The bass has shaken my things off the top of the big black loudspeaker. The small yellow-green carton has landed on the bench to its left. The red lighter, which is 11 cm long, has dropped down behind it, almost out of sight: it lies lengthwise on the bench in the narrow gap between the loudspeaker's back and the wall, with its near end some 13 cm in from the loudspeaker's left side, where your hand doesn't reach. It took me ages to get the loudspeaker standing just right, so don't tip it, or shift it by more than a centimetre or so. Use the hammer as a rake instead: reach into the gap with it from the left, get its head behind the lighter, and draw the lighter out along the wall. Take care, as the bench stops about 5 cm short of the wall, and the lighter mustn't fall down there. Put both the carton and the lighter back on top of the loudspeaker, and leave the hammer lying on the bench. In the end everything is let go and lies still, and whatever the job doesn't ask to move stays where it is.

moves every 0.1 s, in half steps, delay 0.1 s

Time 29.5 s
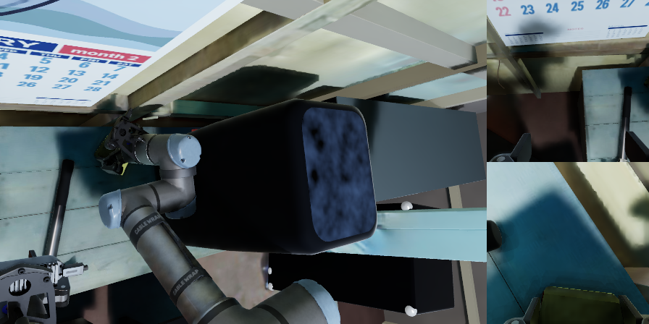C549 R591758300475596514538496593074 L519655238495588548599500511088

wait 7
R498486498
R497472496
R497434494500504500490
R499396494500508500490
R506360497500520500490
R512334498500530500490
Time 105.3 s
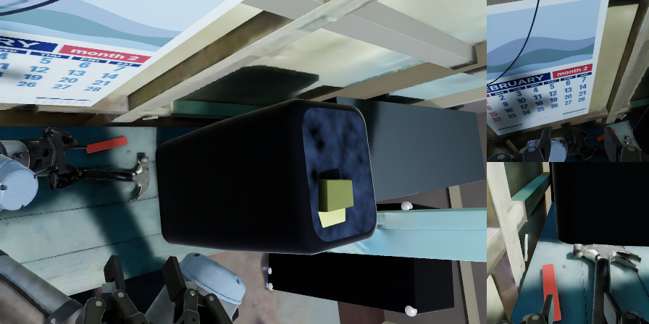C549 R575739289588543518520499402050 L540584240506567574600501491054

R573568563492478522500
R581562564494476522500
R583552560497476519500
R581540552499476515500
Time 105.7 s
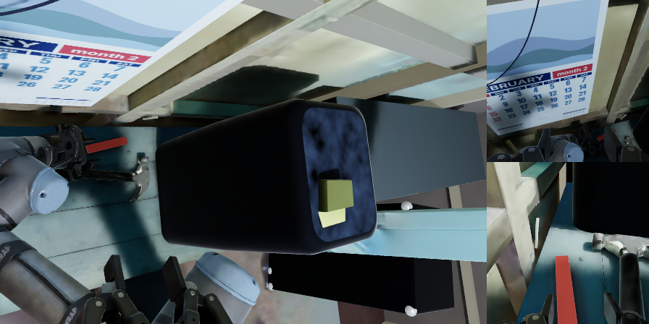C549 R583748297582552524529498404050 L540584240506567574600501491054

R571528541500480510500
R555516530501484508500
R536508520501490504500
R520504510500494502500
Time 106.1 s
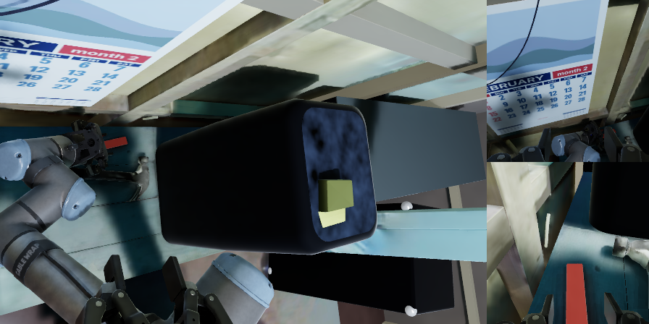C549 R592752302577556530537500407050 L540584240506567574600501491054

R511502506
R505500503
hold
hold
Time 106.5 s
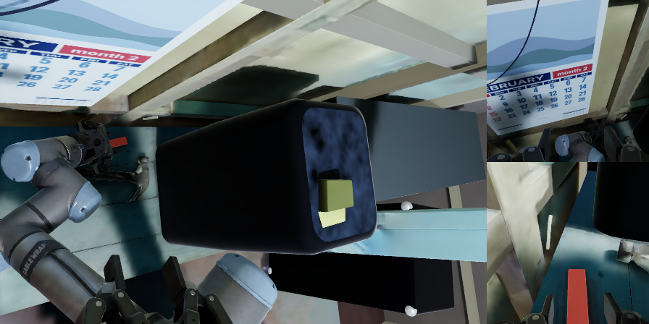C549 R594752303576557532539500408050 L540584240506567574600501491054

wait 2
R502502500500502500500
R506506501
R509508502500506500500
R509508502
R508512500
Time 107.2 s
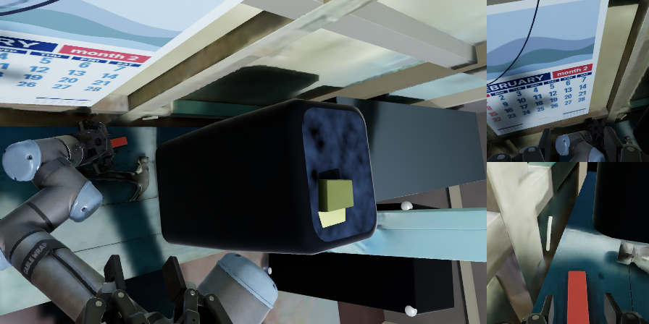C549 R594752303576557532538500408050 L540584240506567574600501491054

R506514501
R504514501
R504514499
R502514500
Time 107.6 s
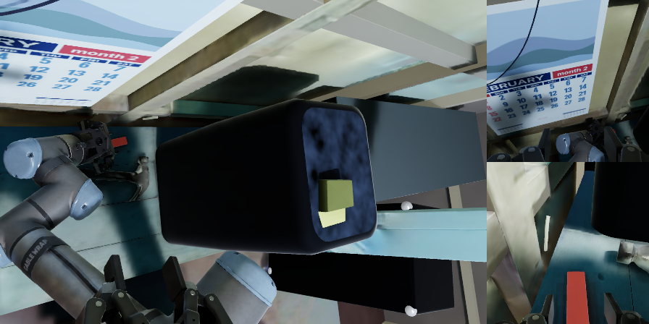C549 R595753303577557530537500407050 L540584240506567574600501491054

R502512500
R504514499500502500500
R504512499
R502512500
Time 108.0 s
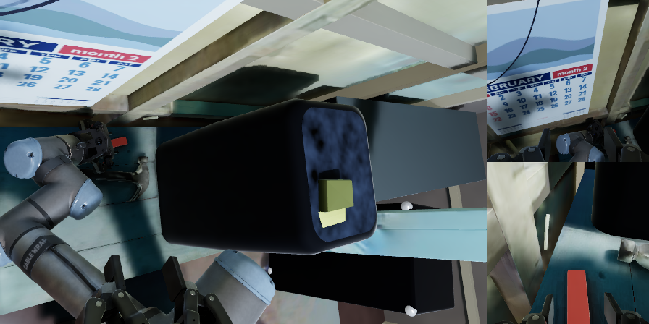C549 R595754304577557530537500407050 L540584240506567574600501491054

R502512500
R500512500
R500512500
R500512500
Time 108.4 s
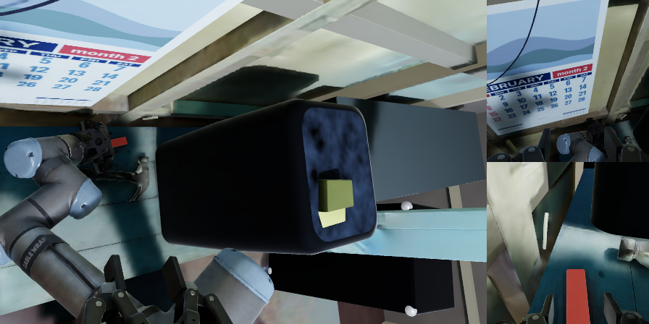C549 R596755304577557530536500407050 L540584240506567574600501491054

R500512500
R500512498
R500510498
R500508498500502500460
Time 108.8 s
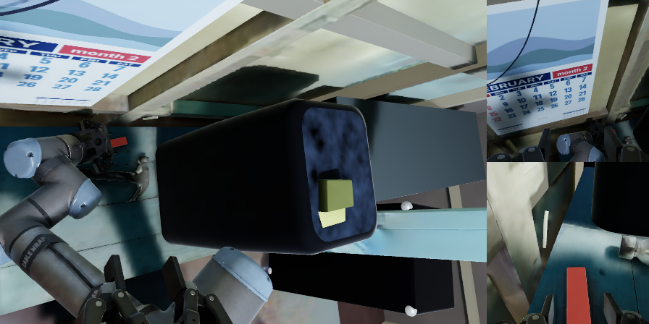C549 R596756304577557530536501407050 L540584240506567574600501491054

R500508498500502500460
R500506498500500500460
R500504500
R500502500500500500464
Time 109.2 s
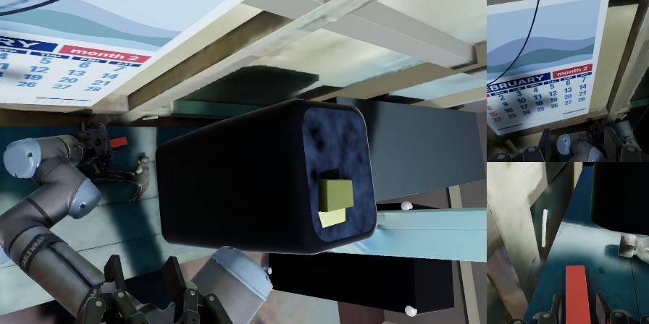C549 R596757303577557530536501407029 L540584240506567574600501491054

R500502500500500500478
R500502500500500500478
R500502500500500500478
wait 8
R499490496
R500478492
R503442481
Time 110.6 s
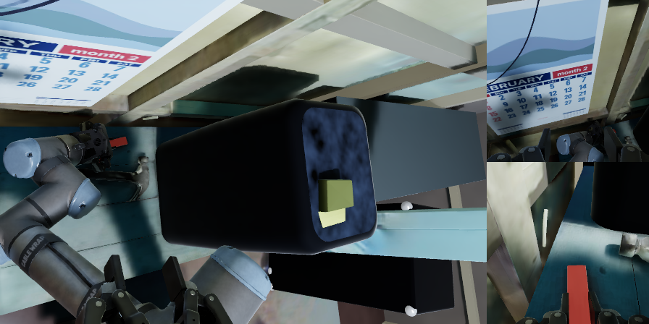C549 R596757304577557530536501407021 L540584240506567574600501491054

R503410473
R507372470500494500490
R510348470500490500490
R515330473500486500490
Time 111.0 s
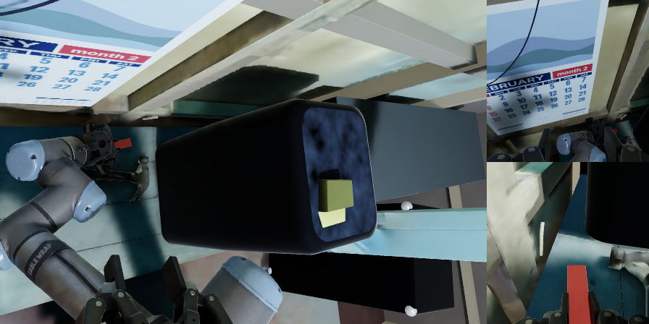C549 R596746300577557530536500407021 L540584240506567574600501491054

R520320478500482500490
R517358484500484500490
R520356486500482500490
R520352486500480500490
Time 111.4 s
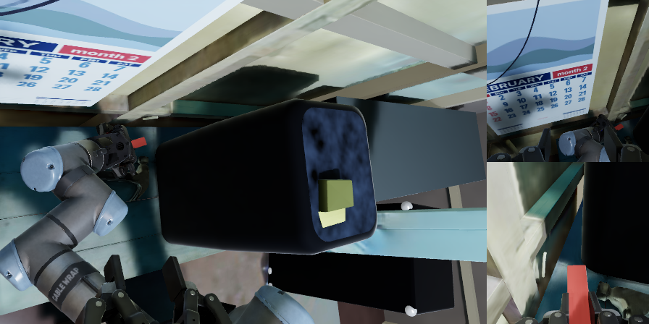C549 R598728298575557534542500409021 L540584240506567574600501491054

R522338486500478500490
R524324485500478500490
R518360488500482500490
R520356488500482500490
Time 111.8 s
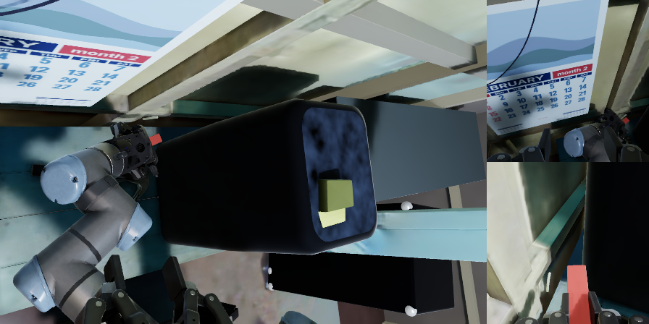C549 R601710297572557540549500413021 L540584240506567574600501491054

R520350488502482500490
R522336488502480500490
R524322485502478500490
R518360488500482500490
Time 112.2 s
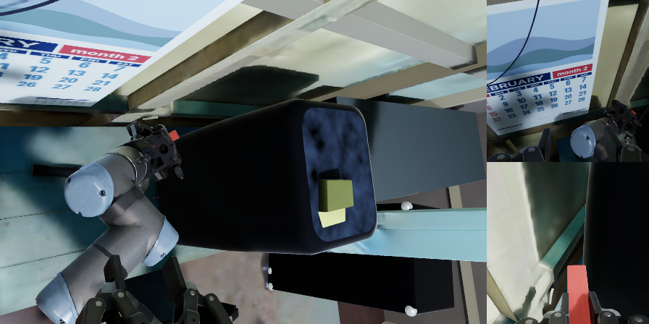C549 R603693295568557546556500417021 L540584240506567574600501491054

R518356488500482500490
R520352486500480500490
R524336485500478500490
R526322485500478500490
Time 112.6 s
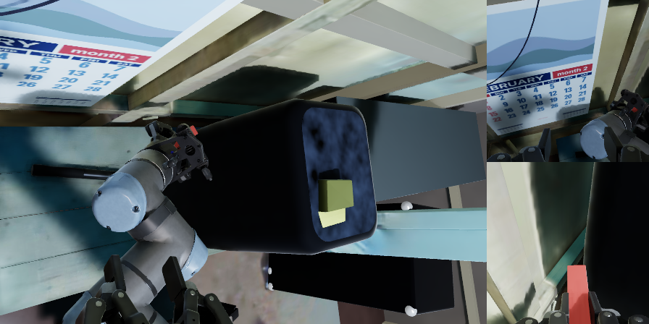C549 R605673294564557552563500422021 L540584240506567574600501491054

R522360488502482500490
R522356488502482500490
R524350485502482500490
R528336487500480502490
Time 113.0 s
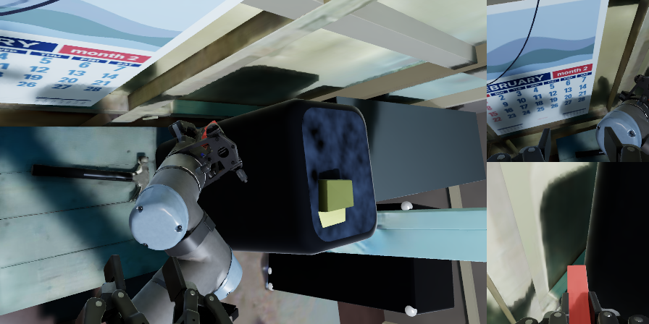C549 R607655293559557557569500428021 L540584240506567574600501491054

R532324486500478502490
R526362487500484502490
R537362489500486500490
R549362493500488500490
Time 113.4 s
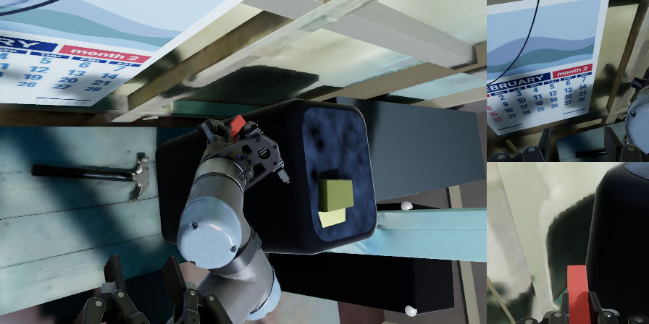C549 R610639291555557561574500433021 L540584240506567574600501491054

R569354497500492500490
R586346500
R594352502
R596358504
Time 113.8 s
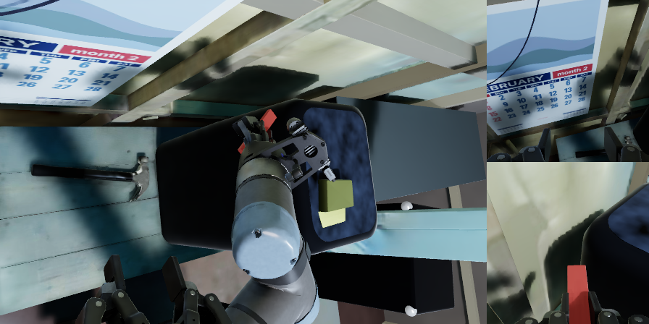C549 R617622291553557563577500436021 L540584240506567574600501491054

R582386503
R565410502
R545440500
R528462499
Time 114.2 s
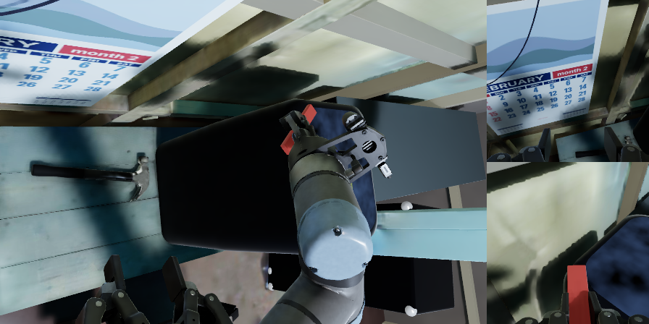C549 R628607292552557563577500436021 L540584240506567574600501491054

R516480499
R508488499
R506494499
R504496497
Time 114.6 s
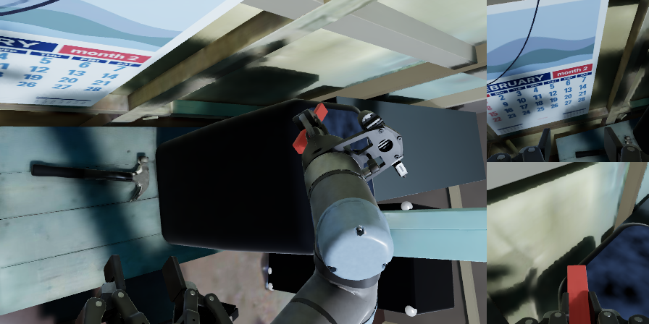C549 R629604292552557563577500436021 L540584240506567574600501491054

R502496498
hold
hold
hold
hold
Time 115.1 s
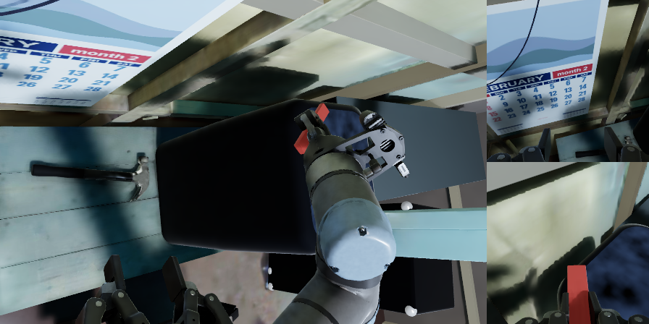C549 R630604292552557563577500436021 L540584240506567574600501491054

hold
R532512510502504500490
R609538526500516500490
R688566538500526500490
R710574535500530500490
R672562526500524500490
R617542514500516500490
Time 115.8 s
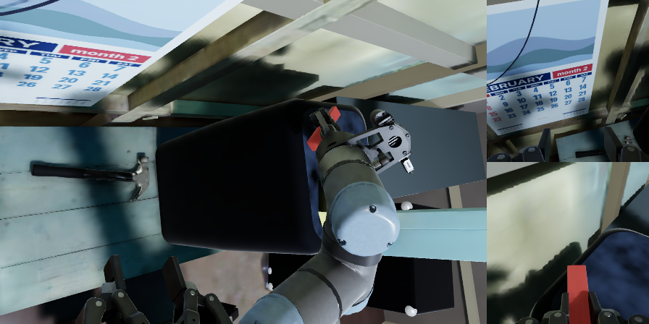C549 R650610296558557558570501429021 L540584240506567574600501491054

R565526508500508500490
R531516504
R515510503
R507508503
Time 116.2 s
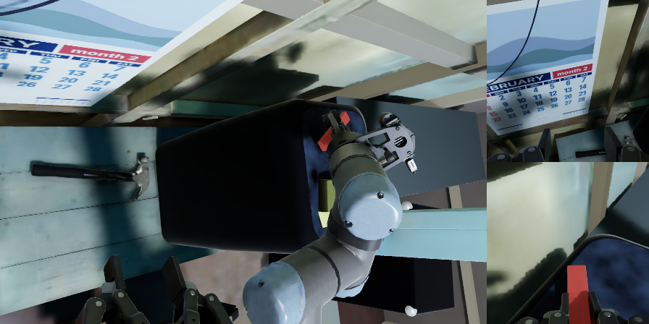C549 R657613296560557556568501426021 L540584240506567574600501491054

R503506504
R500504502
hold
hold
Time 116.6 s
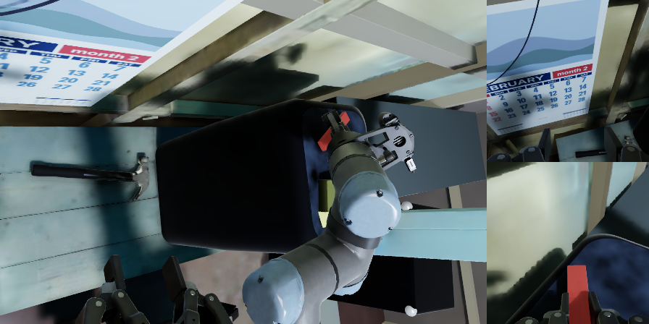C549 R658614297560557556568501426021 L540584240506567574600501491054

hold
R498500500
R498502500
R498504500
R498506500
R498508500
R500508500
R500508498
